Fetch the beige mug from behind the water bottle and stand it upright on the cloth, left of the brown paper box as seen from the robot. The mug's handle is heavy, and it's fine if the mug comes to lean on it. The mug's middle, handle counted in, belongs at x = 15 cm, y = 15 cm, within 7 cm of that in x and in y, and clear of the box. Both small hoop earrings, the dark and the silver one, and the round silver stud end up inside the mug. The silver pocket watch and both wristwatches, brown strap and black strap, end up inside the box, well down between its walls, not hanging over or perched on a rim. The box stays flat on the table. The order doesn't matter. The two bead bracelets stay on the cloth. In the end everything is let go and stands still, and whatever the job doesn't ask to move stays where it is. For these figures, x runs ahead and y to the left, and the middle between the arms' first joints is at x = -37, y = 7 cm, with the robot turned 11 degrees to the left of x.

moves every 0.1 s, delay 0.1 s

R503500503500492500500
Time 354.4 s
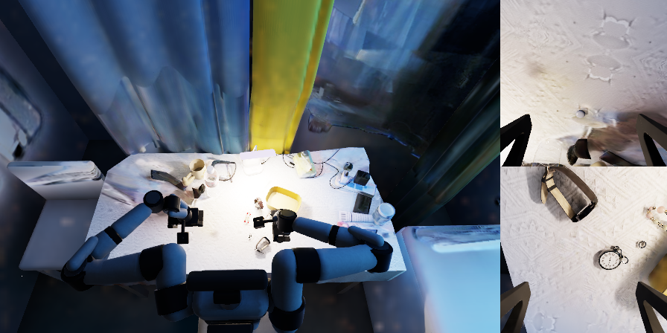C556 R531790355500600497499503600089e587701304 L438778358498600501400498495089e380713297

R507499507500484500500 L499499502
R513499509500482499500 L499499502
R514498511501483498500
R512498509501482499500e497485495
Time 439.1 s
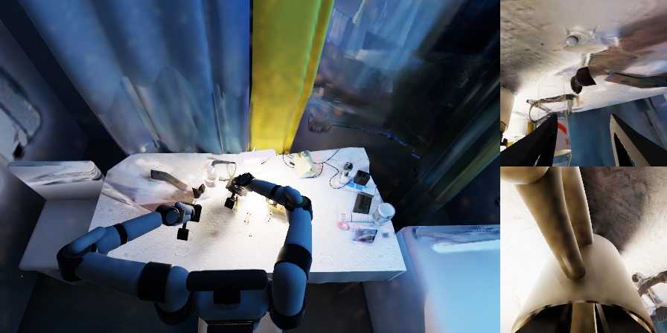C556 R488805413505596527409493540017e540710343 L438778376491584553402482512044e391686298

R505473487
R510475481497502499500
R510477476495502499500
R513485471495502500500
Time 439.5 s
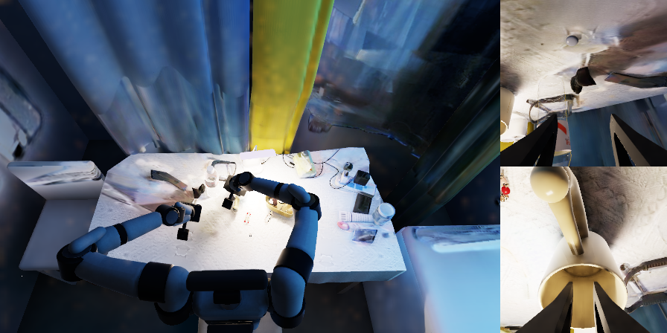C556 R487795406504597525409493540017e545703341 L438778376491584553402482512044e391686298

R514491468496502500500
R515497467495502500500
R514500466495501500500
R514500467495501500508
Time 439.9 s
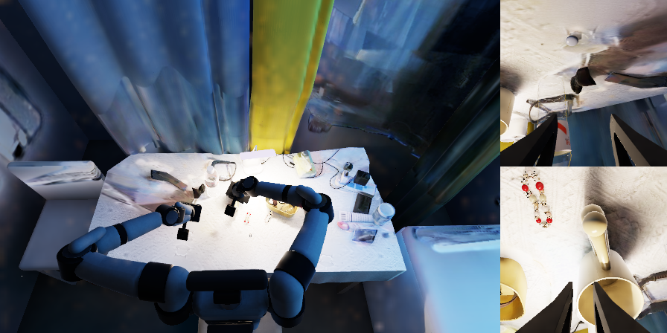C556 R491791394503598519409495541017e552697337 L438778376491584553402482512044e391686298

R514500466495502500508
R514500467496502501505
R513500466496502501500
R512503467495502501500
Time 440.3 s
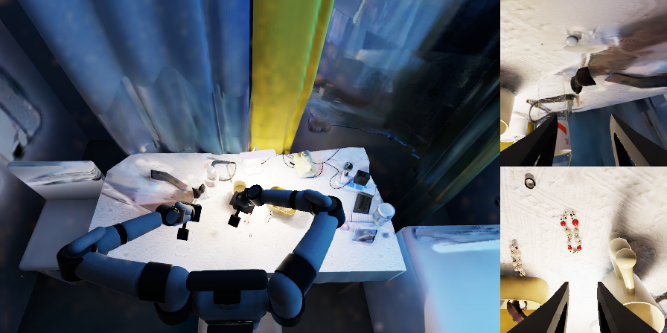C556 R495792380503599513409497541023e558693332 L438778376491584553402482512044e391686298

R512504467495502501500
R511511469495502501500
R511517470495501501500
R508521478496501501500
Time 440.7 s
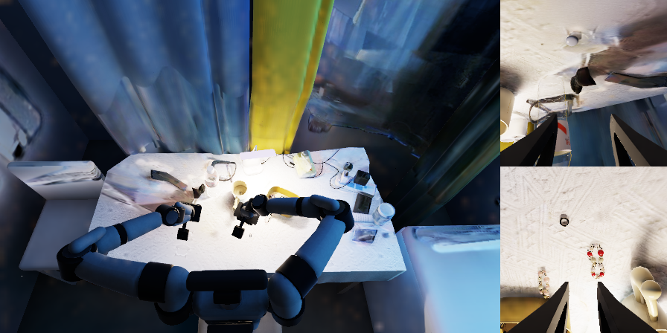C556 R499794368502600507409498542023e562691329 L438778376491584553402482512044e391686298

R506523483496501501500
R504521490497501501500
R503512495
R503511497
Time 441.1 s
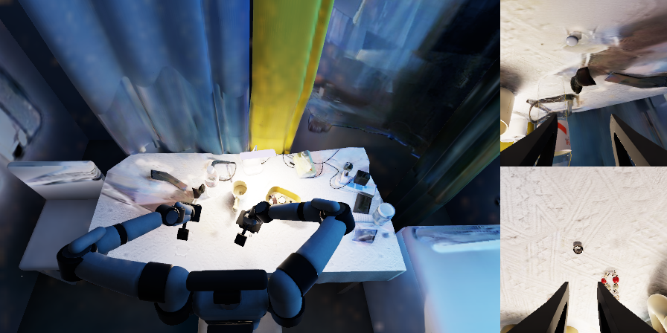C556 R501802362500600502410499543023e564695329 L438778376491584553402482512044e391686298

R501511498499500500500
R502513497
R502512497
R501509497498500500500
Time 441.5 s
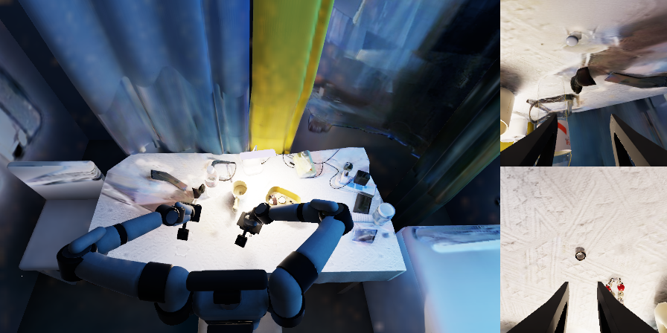C556 R501805362500600502410499543023e563697329 L438778376491584553402482512044e391686298

R501508498
R502507499
R500507498
R500507499
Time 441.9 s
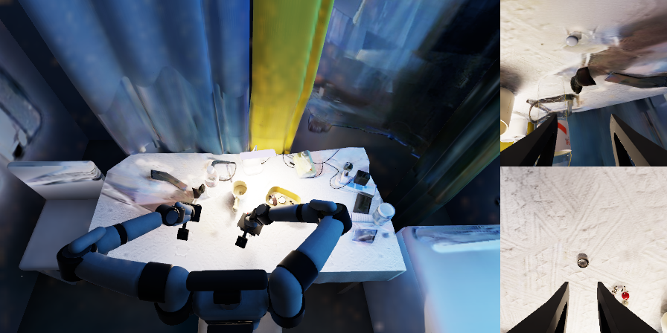C556 R502808361500600500410500544023e563699330 L438778376491584553402482512044e391686298

R500505498
R501503498
R501502498
R501502499
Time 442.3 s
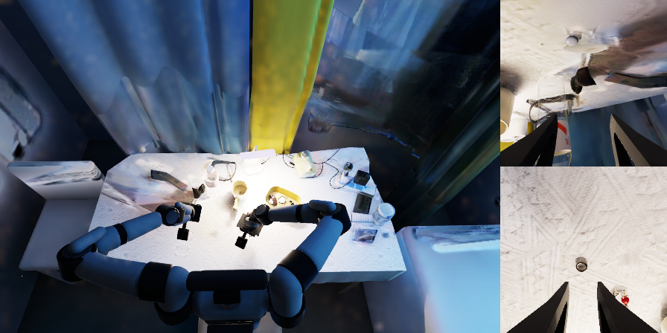C556 R501809361500600500410500543023e563700331 L438778376491584553402482512044e391686298

R501502499
R501501499
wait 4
R501506501
R501512501
R501517500
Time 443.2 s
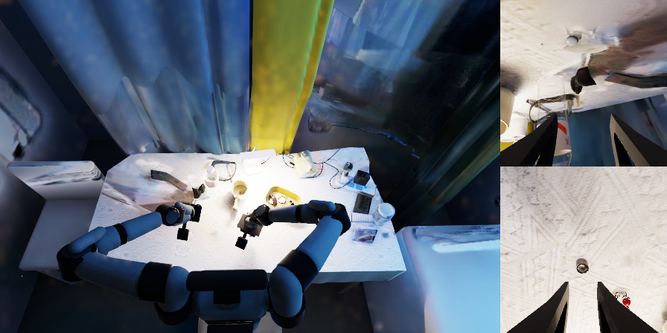C556 R502810361500600501410500543023e563701331 L438778376491584553402482512044e391686298

R500518499
R500514500
R500510499
R499506499
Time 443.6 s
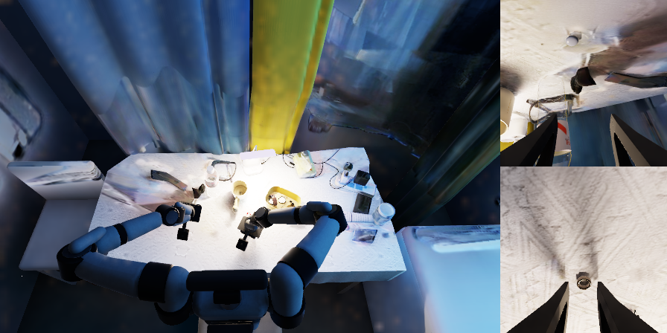C556 R502816361500600500410500543023e561705332 L438778376491584553402482512044e391686298

R499504500
R500503500499500500483
R500501500499500500483
R500500500500500500494
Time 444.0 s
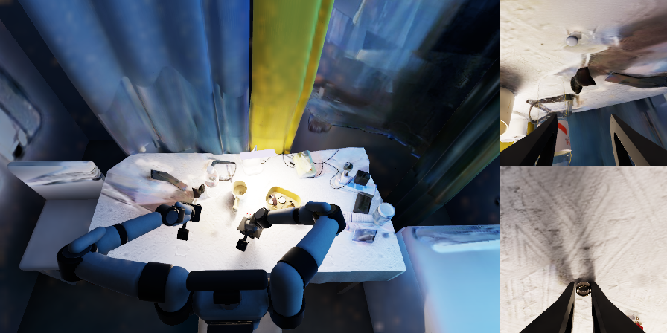C556 R502818361500600500410500543012e561706333 L438778376491584553402482512044e391686298

hold
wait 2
R500496500
R500492500
R500486500
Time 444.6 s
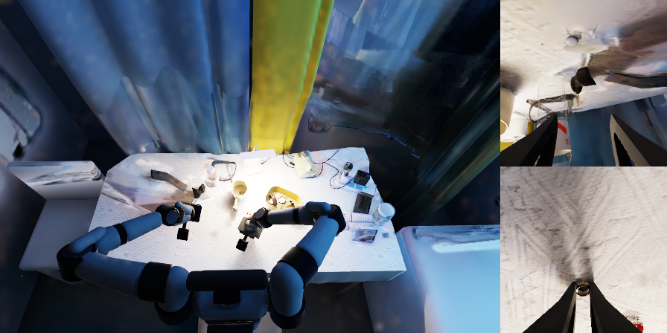C556 R502818361500600500410500543011e561705333 L438778376491584553402482512044e391686298

R501482500
R503488499
R502495500
R501498500
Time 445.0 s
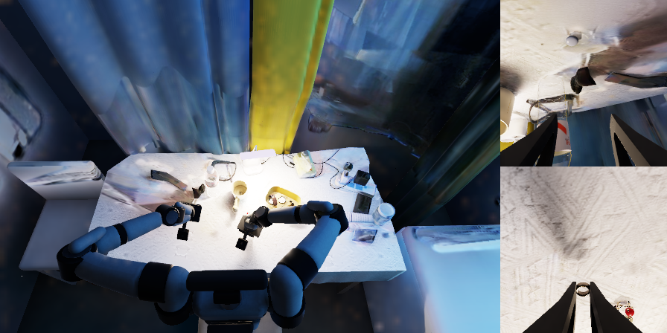C556 R501813361500600501409500542011e562702332 L438778376491584553402482512044e391686298

hold
hold
R501499499
hold
hold
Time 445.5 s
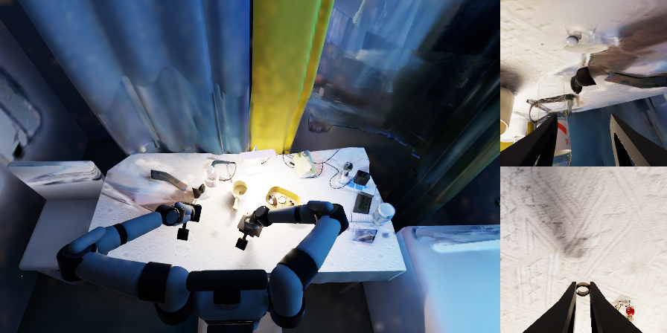C556 R502813361500600500410500543011e562702332 L438778376491584553402482512044e391686298

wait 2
R500493500
R500486500
R500476504
R500470507
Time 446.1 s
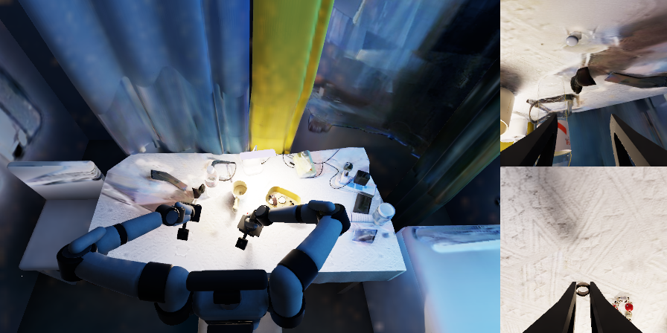C556 R502810360500600499410500543011e563700331 L438778376491584553402482512044e391686298

R498467513502501499490
R497467517504501499490
R495472523505500499490
R495477527506500499490
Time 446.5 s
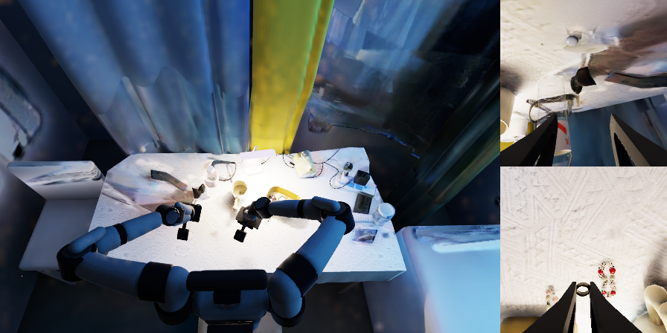C556 R500797366500600502410499543011e563693329 L438778376491584553402482512044e391686298

R494486532506500498490
R492492534505500498490
R489498535505499498490
R489501534506499499490
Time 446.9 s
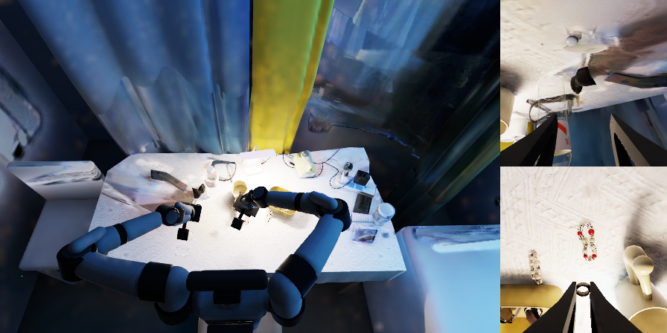C556 R498791379502599510410498545011e560692331 L438778376491584553402482512044e391686298

R490503534506499498490
R489502534505498498490
R488502536506498498490
R489504535506499499490
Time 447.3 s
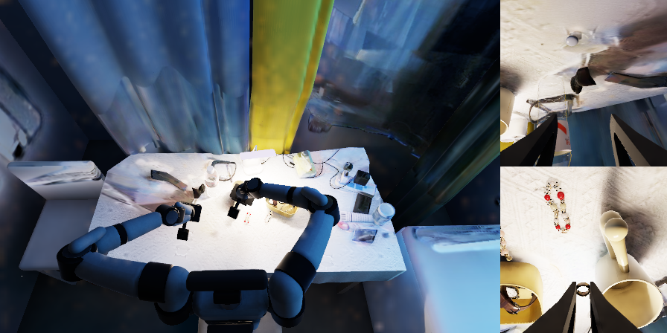C556 R494791393504598517410496544011e554696336 L438778376491584553402482512044e391686298

R489509533505499499490
R490512533505499499490
R492510519504499499490
R493513513
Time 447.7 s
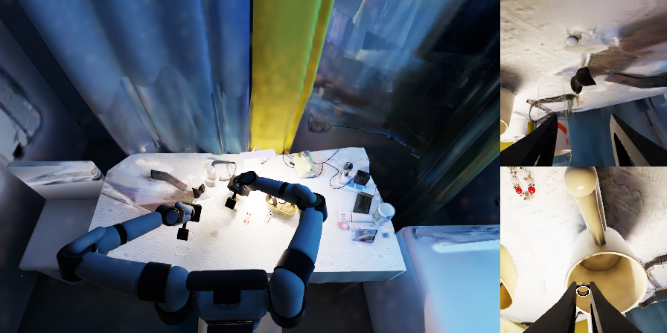C556 R492794407506597524410495544011e547702340 L438778376491584553402482512044e391686298

R494516515502499500490
R495518517503499500490
R495511508
R495509504
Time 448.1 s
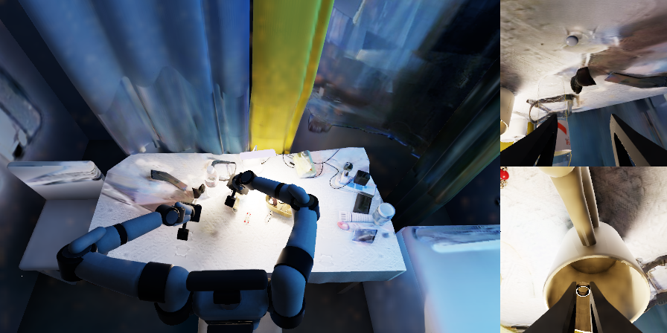C556 R491799411507597525410495544011e543706342 L438778376491584553402482512044e391686298

R497509505
R499510507
R498511504
R497508504
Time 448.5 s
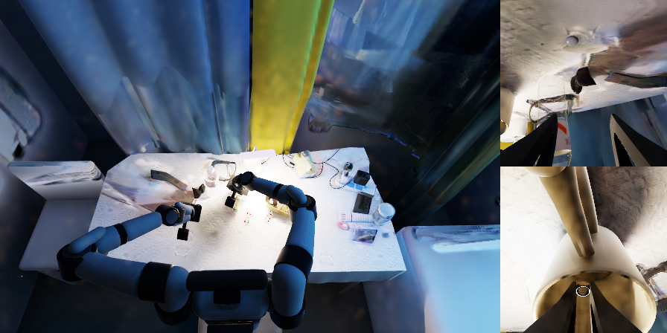C556 R491803412506596526410494543011e542709343 L438778376491584553402482512044e391686298

R496506503
R497505504
R498505504
R498505504
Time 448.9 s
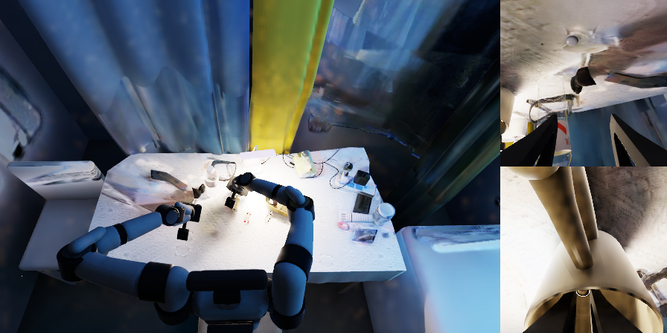C556 R490805413506596526410494543011e541711343 L438778376491584553402482512044e391686298

R498504503
R497502502
R497501502
R498500502
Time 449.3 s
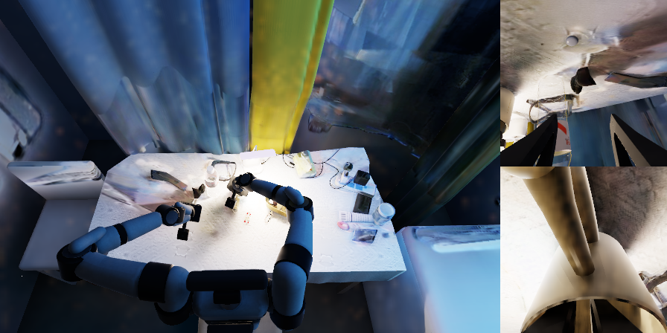C556 R491806413506596526410494543011e540712343 L438778376491584553402482512044e391686298

R498500502
R498500502
R499500502
R499501501
hold
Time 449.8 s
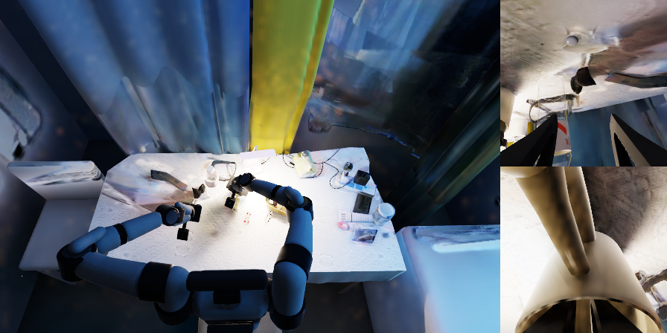C556 R490806414506596527410494542011e540712343 L438778376491584553402482512044e391686298

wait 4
R500500500500500500514
R500500500500500500506
R500500500500500500505
hold
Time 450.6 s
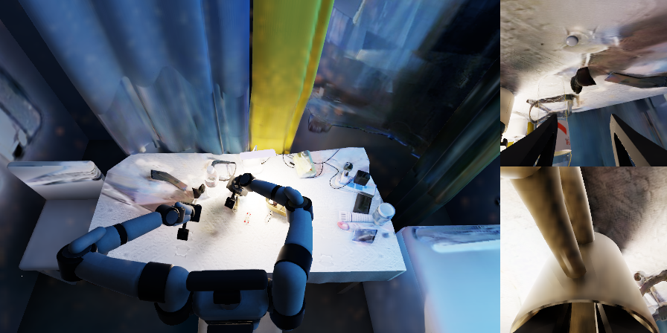C556 R490806414506596527410494542018e540712343 L438778376491584553402482512044e391686298

hold
hold
R500492498
R500485496
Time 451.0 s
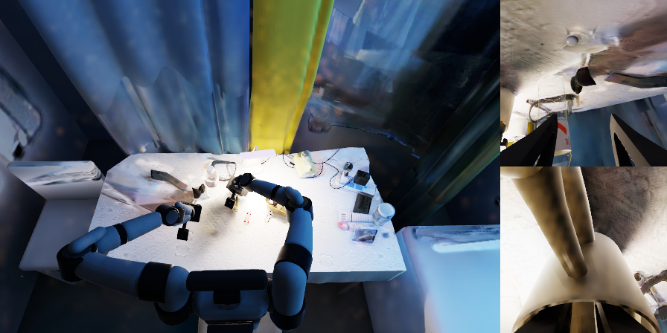C556 R490806413506596527409494542018e540711343 L438778376491584553402482512044e391686298

R498475493
R503471493
R506469491
R507469489
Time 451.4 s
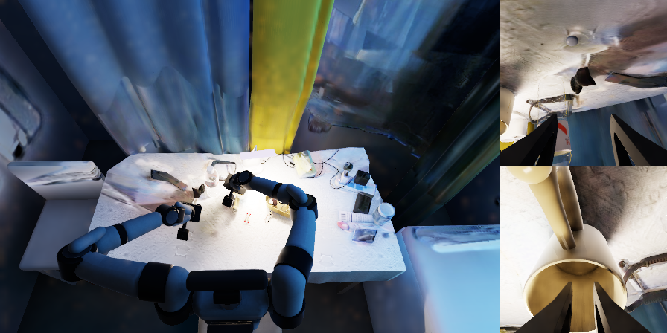C556 R487797411504596527409492541018e543706342 L438778376491584553402482512044e391686298

R513472487498502499500
R520475486496503500500
R528481485494505500500
R532485484493506500500
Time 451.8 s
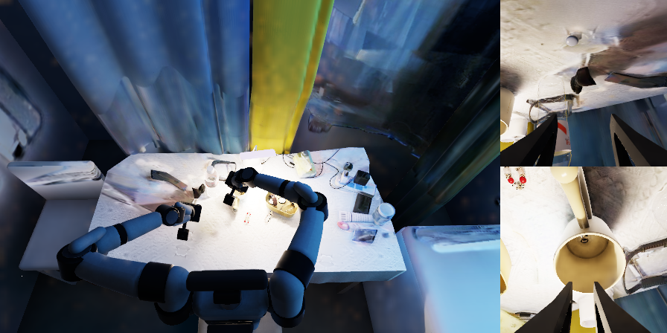C556 R491786407504597525410493543018e549698339 L438778376491584553402482512044e391686298

R531487482492505501500
R531488482492505502500
R531488483492505502540
R531487483492505501540
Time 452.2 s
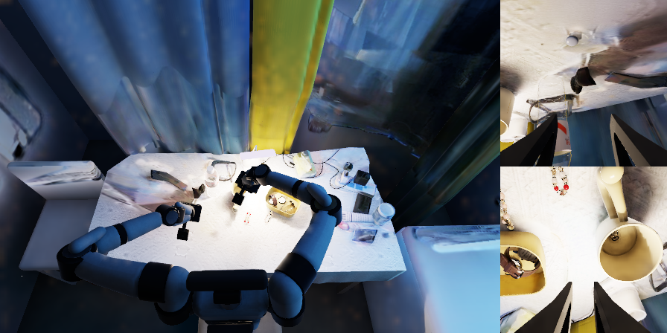C556 R502781400503599515413495549024e557692333 L438778376491584553402482512045e391686298

R528488483493505501530
R523489485494504501510
R518491488495503501500
R511495492497502501500
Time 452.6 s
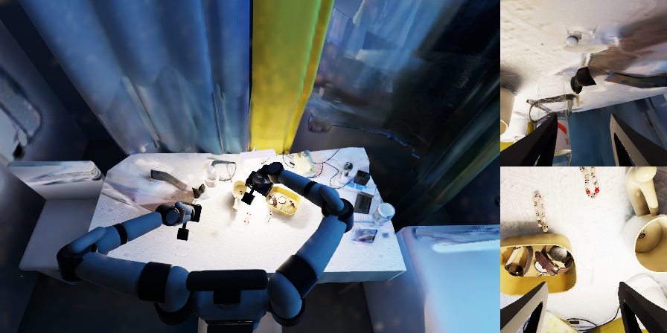C556 R512777396502600507416498554059e563689329 L438778376491584553402482512045e391686298

R509496493497502501500
R508496492496501501500
R509495492497501500500
R509496493497502500500
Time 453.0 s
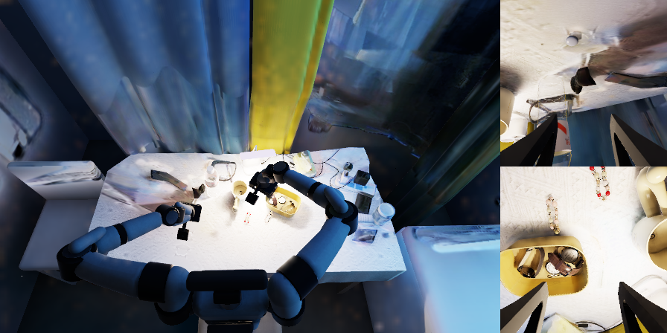C556 R515776393501600503417499555059e565688326 L438778376491584553402482512045e391686298

R507495494498502501500
R506497494
R505497494498501500500
R504496494497501501500
